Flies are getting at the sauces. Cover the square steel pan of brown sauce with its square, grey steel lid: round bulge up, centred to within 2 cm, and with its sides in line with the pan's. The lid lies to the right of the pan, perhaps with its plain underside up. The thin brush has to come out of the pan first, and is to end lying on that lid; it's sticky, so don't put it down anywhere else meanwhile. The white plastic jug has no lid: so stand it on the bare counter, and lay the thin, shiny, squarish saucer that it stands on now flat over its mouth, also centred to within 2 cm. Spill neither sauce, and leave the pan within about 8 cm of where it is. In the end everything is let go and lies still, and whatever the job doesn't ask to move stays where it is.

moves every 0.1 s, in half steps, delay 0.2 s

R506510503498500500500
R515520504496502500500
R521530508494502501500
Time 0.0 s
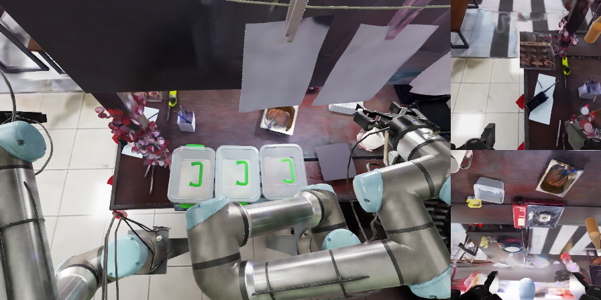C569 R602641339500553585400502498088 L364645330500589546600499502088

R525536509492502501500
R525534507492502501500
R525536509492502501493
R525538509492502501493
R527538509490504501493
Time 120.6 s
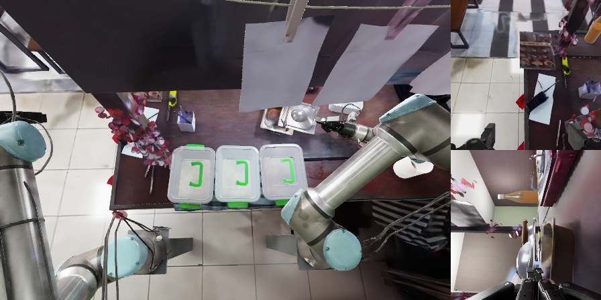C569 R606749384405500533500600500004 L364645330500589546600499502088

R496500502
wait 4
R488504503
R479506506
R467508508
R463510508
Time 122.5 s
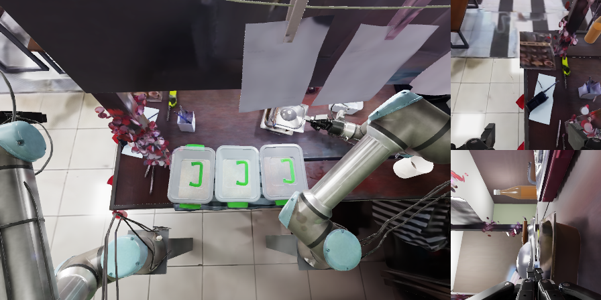C569 R594752387405500531500600500004 L364645330500589546600499502088

R478508504
R480508504
R482508504500500498497
R484506504
R488508503
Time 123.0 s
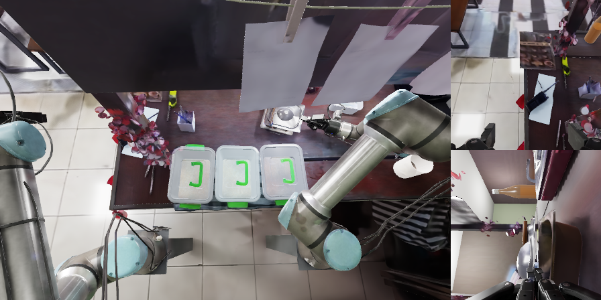C569 R591753388405500531500600500004 L364645330500589546600499502088

R490508501500500496497
R494508501
R494508501
R496506502
R496504502500502496497
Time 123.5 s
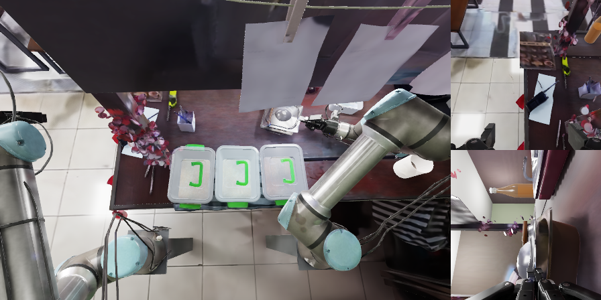C569 R589755388405501531501600499004 L364645330500589546600499502088

R498504502
R498504502
R500504502
R500504502500500496497
R500504502
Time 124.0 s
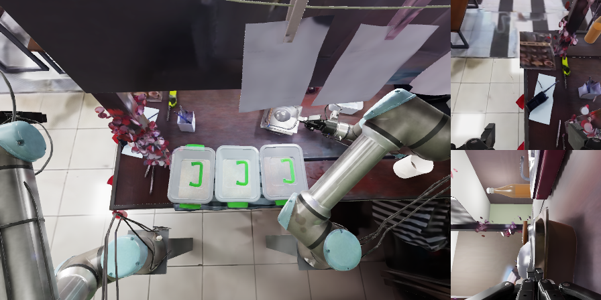C569 R588756388405503532502600498004 L364645330500589546600499502088

R500506500
R502504500
R502506500500500496497
R502504500
hold
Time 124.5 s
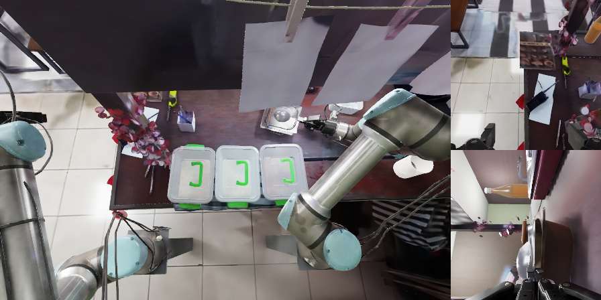C569 R588757388405504532503600498004 L364645330500589546600499502088

hold
R502498500502500498527
R500498500502500498527
R500498500502500500527
R500498500500500500527
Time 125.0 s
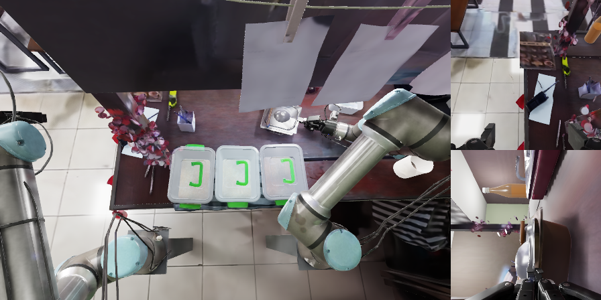C569 R588757388405505531505600498004 L364645330500589546600499502088

R500500502500500500515
R500500502
hold
hold
hold
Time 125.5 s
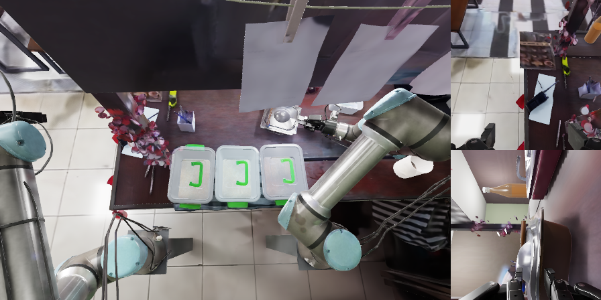C569 R588757388405505531505600498031 L364645330500589546600499502088

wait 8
R511500495
R523500491
R535498486500500498500
R533498488
R537494488495502492500
R537488490493504489500
R541482491490506485500
R549468491481508474500
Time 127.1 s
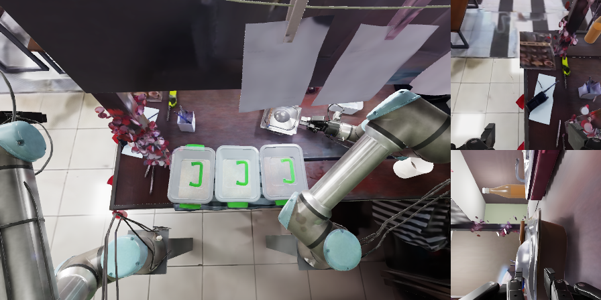C569 R593757387405507532506600497031 L364645330500589546600499502088

R555458490474512467500
R563450489467514457500
R567444489465518454500
R563450491467518457500
R559456491470518461500
